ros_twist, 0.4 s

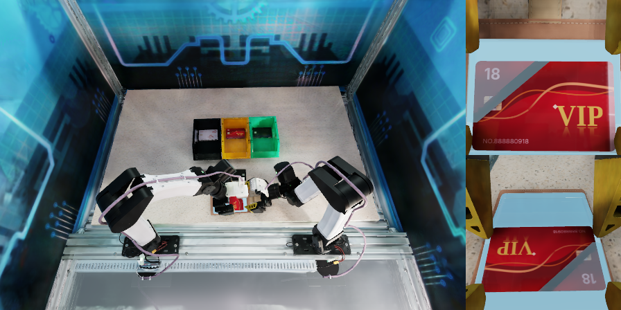R 174 -44 26, -6 92 -39, 100 7 0, 71. L 169 18 26, 3 -42 -91, -100 -6 0, 84. Camera -166 0 942, 50 1 -86, 0 -100 -1

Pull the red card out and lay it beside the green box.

right_twist: {linear: {x: 0.000, y: -0.006, z: -0.013}, angular: {x: -0.02, y: 0.05, z: -0.03}}
right_gripper: {position: 0.071}
left_twist: {linear: {x: 0.000, y: 0.000, z: 0.000}, angular: {x: 0.00, y: 0.00, z: 0.00}}
left_gripper: {position: 0.079}
